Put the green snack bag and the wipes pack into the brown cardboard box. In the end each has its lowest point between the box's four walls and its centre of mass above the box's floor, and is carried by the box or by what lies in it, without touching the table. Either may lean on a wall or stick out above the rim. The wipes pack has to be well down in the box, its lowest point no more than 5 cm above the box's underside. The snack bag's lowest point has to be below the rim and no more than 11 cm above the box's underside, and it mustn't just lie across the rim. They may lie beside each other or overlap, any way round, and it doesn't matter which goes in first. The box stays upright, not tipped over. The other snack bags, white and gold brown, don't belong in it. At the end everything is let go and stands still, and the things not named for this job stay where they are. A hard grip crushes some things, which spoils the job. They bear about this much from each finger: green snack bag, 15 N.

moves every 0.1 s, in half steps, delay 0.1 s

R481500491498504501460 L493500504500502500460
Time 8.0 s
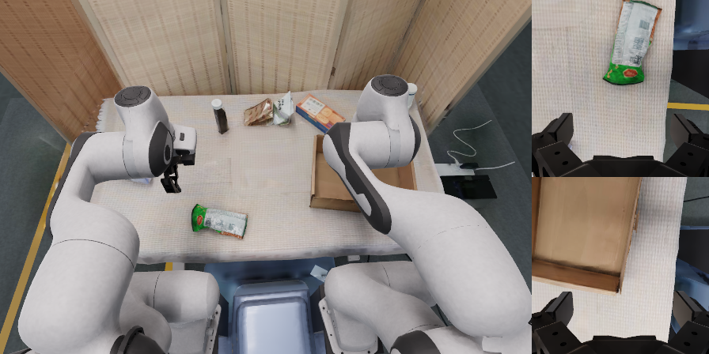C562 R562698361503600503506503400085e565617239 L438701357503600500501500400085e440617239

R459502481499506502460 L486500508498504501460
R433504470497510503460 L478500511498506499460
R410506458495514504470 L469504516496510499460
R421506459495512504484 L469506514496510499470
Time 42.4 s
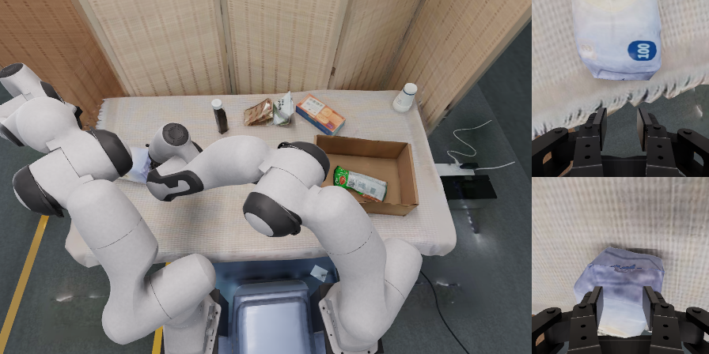C562 R400746398453584526488523403035e511646320 L331742417504600497471498404028e402644331

R470486505 L479500498504498493500
R470486503 L479500498504496493500
R476486503 L484498496504496493500
R482488501 L491498497502498493500
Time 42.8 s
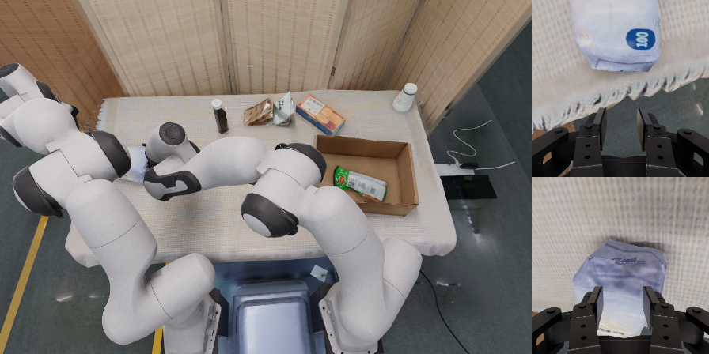C562 R398746399452584526488523403035e510648321 L328742417504600497471498404028e401645332

R488488502 L496498499502498493500
R490486501 L499498498502498493500
R492486500 L499498498502498493500
R492484500 L501500496502498493500
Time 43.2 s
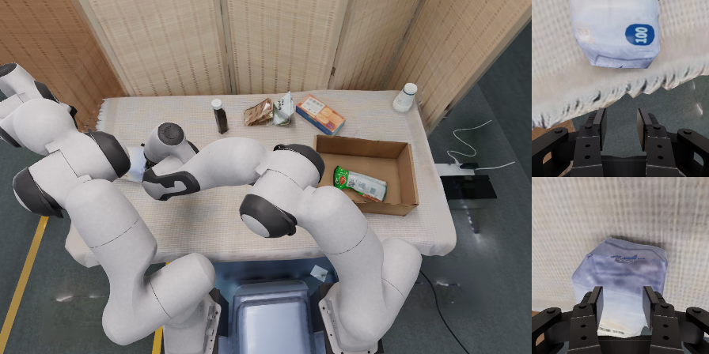C562 R397746399452584526488523403035e509649321 L327742417505600497471498404028e400646332

R491486498 L499500496503498495500
R495490497 L497500497
R499496498
hold
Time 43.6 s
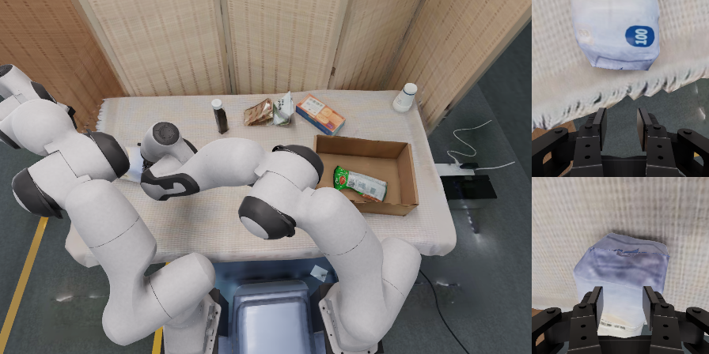C562 R395745399453584527488524404035e509649320 L327742417507600498472500404028e400646332

R504500501
R504500501
hold
hold
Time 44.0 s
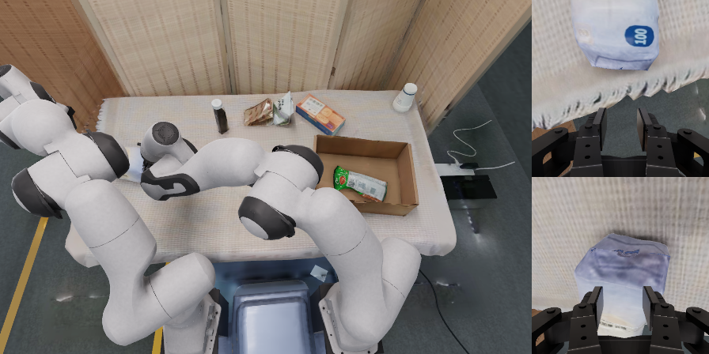C562 R395745399454584528488525404035e508650320 L327742416507600498472500404028e400647332

hold
R507518502500498500500 L511518501
R514538504 L521536502500498500500
R516562506 L528562502
R517582507502496501500 L530582502
R510592505503494503500 L523594499
R505596503503494503500 L518596497
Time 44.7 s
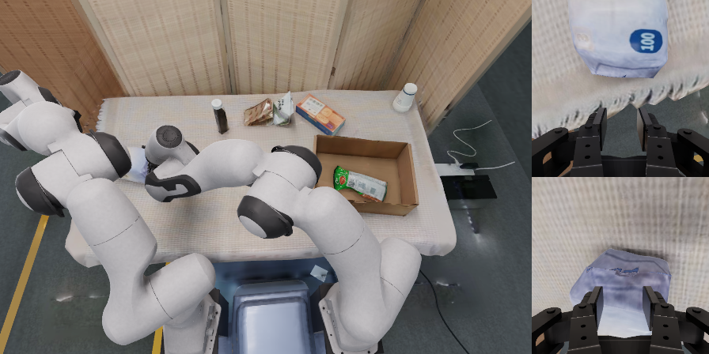C562 R398752400455585527487524404035e508652321 L329750417508600497472500404028e400649333

R498568501503494503500 L511566497
R490556503504494505500 L511556497
R483544505504494505500 L512546498
R480532508504494505500 L515534500
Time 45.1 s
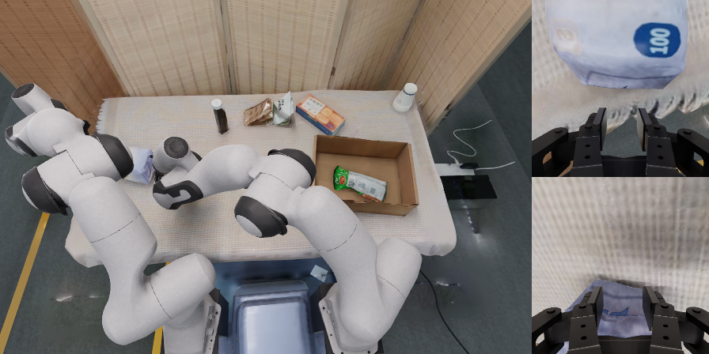C562 R400765399456586527487524404035e506658324 L330762417508600497472499404028e399653336

R474526512504494505500 L520528498
R469522514504494505500 L527524498
R462514513506494505500 L532514497
R462510512506494505500 L536508493
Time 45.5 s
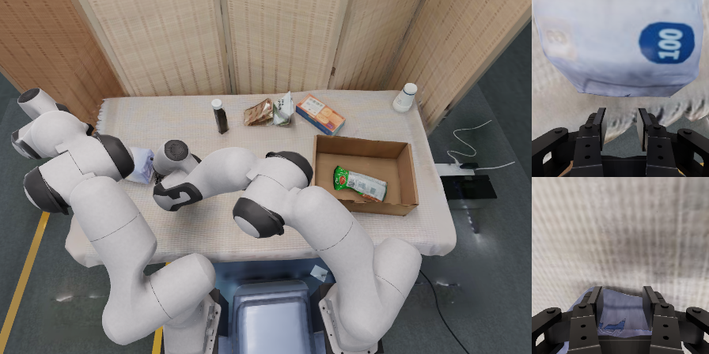C562 R398769400455585527487523404035e504662325 L331766417508600497472499404028e399655336

R467506508504494505500 L530502495
R471504507503494503500 L531496493
R473502508 L533492490
R473502508 L530490489
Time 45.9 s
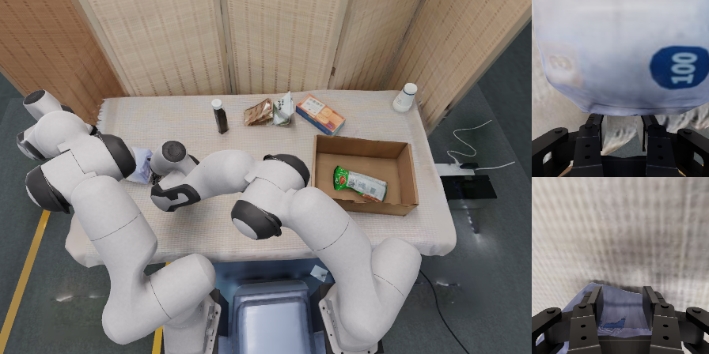C562 R395769401454585527487524404035e503666325 L333768417508600497471499404028e399654337

R471502507 L534488488502494501500
R469502507 L540488486
R469502507 L542488487
R470504505503496503500 L544490487
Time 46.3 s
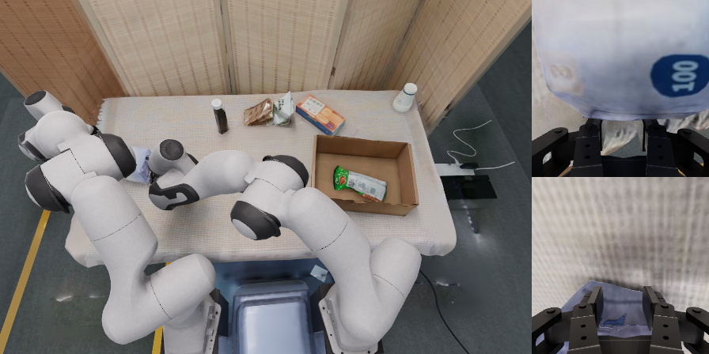C562 R393769401454585526488523404035e503667325 L334768417507600498471500404028e400654337

R472502504505496503500 L544490487
R473502502505496503500 L544492487499494498500
R475502501503496503500 L544492487497494497500
R475502501504496505500 L544494487497494497500
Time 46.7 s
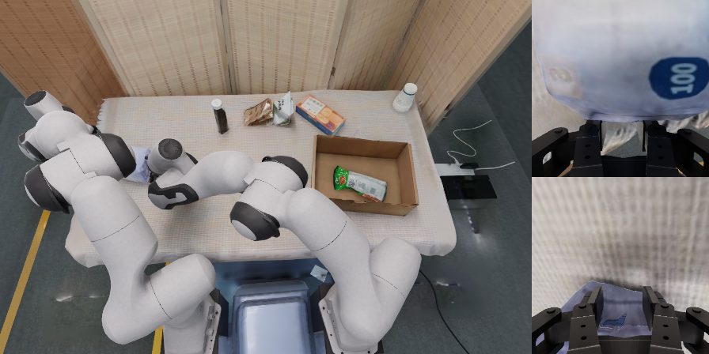C562 R393769402455585527488524404035e503668325 L334768417506600499471501404028e400653336

R475502501504496505500 L544494487497494497500
R475502501504496505500 L544494487497494497500
R475502499504496505500 L544494487497494497500
R479482500504496505500 L548474486497496497500
R485464498504496505500 L554456486497496497500
R505442496 L575434484
R525420493503498503500 L594418480497496497500
R552408486 L621416472494496495500
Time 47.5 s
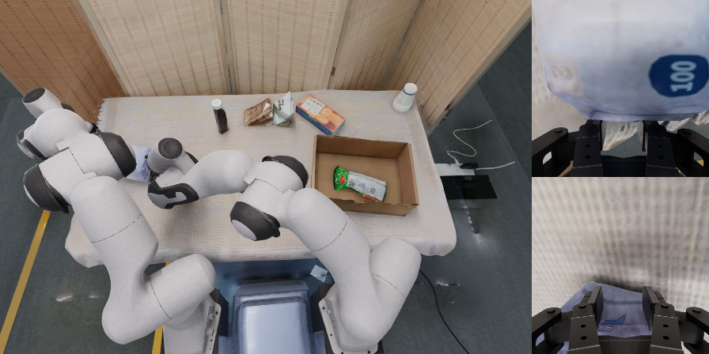C562 R394768403455585527488524404035e503666325 L335764418505600500471502404028e402650335

R575404478 L642422464494496495500
R587412470501496504500 L650436457493496496500
R591422462501496504500 L653450452491498497500
R568436461502494506500 L630468453491498497500
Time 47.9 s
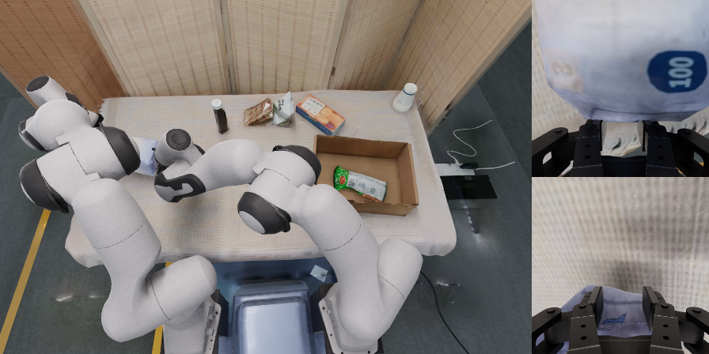C562 R405759404457586528486524404035e509654324 L346752419506600501471503404028e408640332

R565444460504494505500 L628474453493498498500
R564446462504494505500 L627478456494498500500
R550452466504494507500 L613482458494498500500
R555452469504494507500 L618480461
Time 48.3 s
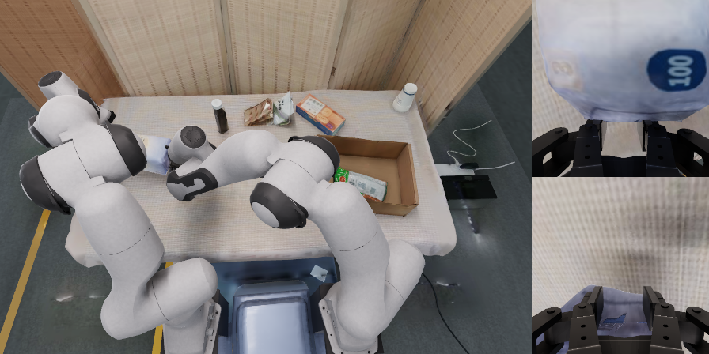C562 R417754402459587528485523404035e516643323 L359748417507600500470502405028e414633328

R555452469504494507500 L616480463
R552452472504494507500 L614480464
R534456473504494507500 L594486465
R525460474504494507500 L588488465
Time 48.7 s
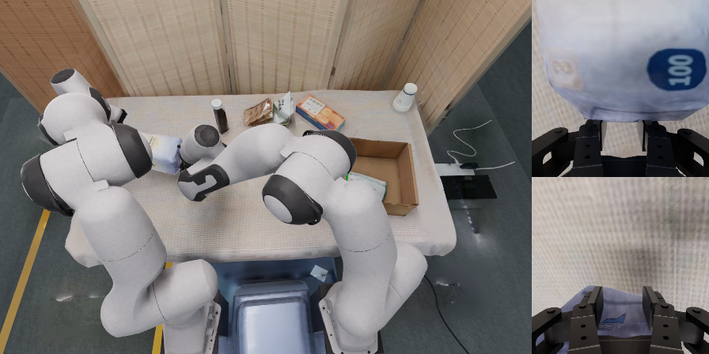C562 R427752400459587528485523404035e522637322 L369746416508600499470501405028e418629325

R517462474504494507500 L579490466
R513464475504494507500 L576492469
R512466478504494507500 L574492469499498502500
R508466479504494507500 L571494472
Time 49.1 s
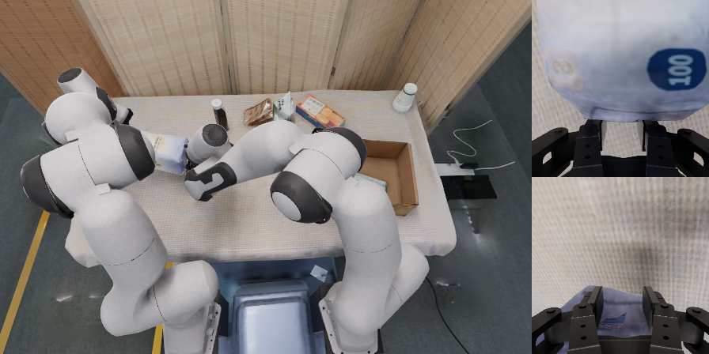C562 R433750399459587527485523404035e526634321 L375744415508600498470501405028e420627323

R506466479504494507500 L567494474
R504468480504494507500 L565494472
R502468480506494507500 L565494472
R501468481506494507500 L563494473
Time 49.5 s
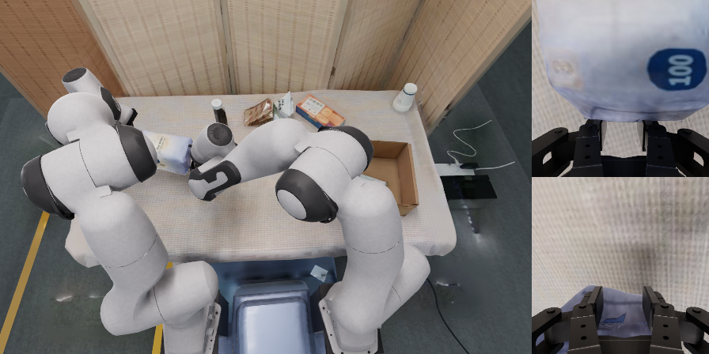C562 R436749398460587527485523404035e528632321 L378744415508600499469501405028e422626322

R495468483506494507500 L557494473
R490470482505494509500 L553496474
R487470483505494509500 L548496473
R485472486505494509500 L547498475
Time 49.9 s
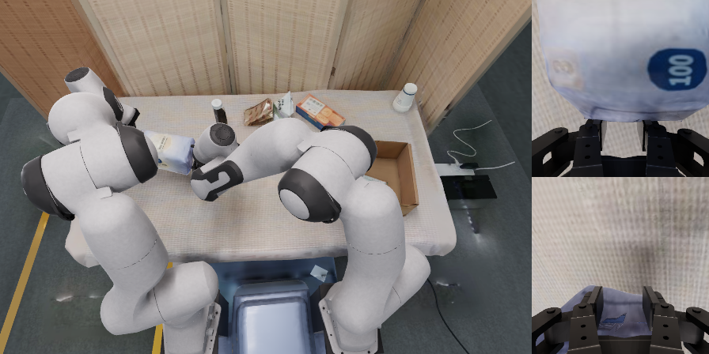C562 R438749398460587527485523404035e529631321 L380743415508600499469501405028e422625321

R483472486506494507500 L545498476
R483472486506494507500 L545498476
R483472486506494507500 L545498476
R483472486506494507500 L545498476
R507468483506496507500 L572494474
R534462481506496507500 L596490471499500502500
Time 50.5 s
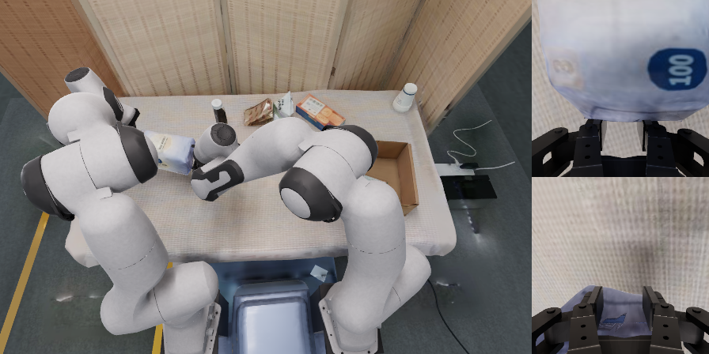C562 R438749398459587527485522404035e531631321 L380743415508600499469501405028e423625321

R562458477506496507500 L622486470
R578454475506496505500 L640482466
R563454475506496505500 L625484463
R562454471507496504500 L624484461
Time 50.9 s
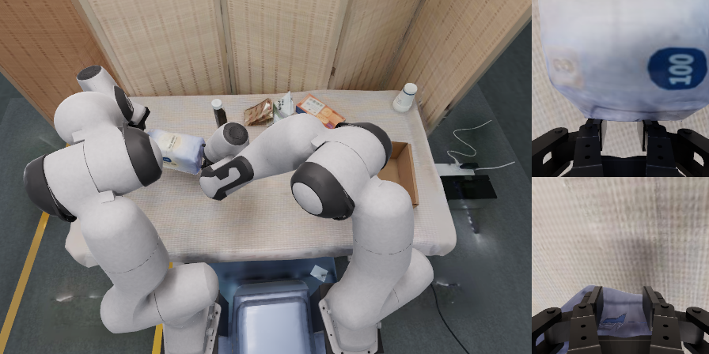C562 R449748398459587527483522404035e536627320 L390742415508600499468501405028e426623319

R562454469507496504500 L623484457499500502500
R555458469507496504500 L617486459
R564458470507496504500 L625486458
R569456473507496504500 L630486459
